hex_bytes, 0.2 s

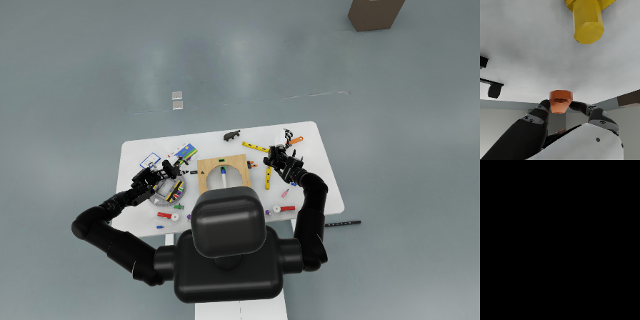R 249 1116 729, 66 69 30, -42 1 91, 23, tips -3 143 198, -3 169 212, -19 118 166, -41 123 160, -62 131 156. L -268 1056 551, 76 64 13, -12 -7 99, 30, tips 13 118 202, 14 168 216, 27 115 170, 49 119 164, 70 124 158. Camera 1151, -1 87 49, 100 1 0

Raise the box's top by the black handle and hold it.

800800800800800800FFF8008008008008008008008008008008008008008008007D87DD8818167AA7EBB38800800800800800800800800800800800800800800800
